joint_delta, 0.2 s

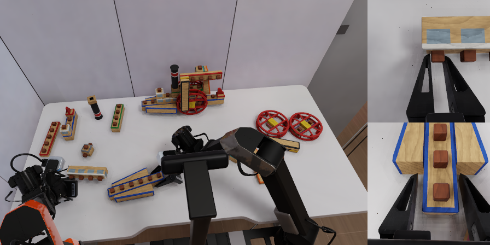R joints 47 125 -67 -13 45 -38, 228 99 18, -21 84 -50, 97 23 -2, 47. L joints 29 73 -20 -6 -27 29, 244 378 45, 70 -10 -71, -16 -99 -1, 13. Camera -175 45 830, 62 -7 -78, -11 -99 0

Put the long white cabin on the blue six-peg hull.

R491484501521505490501 L498507471547496476487
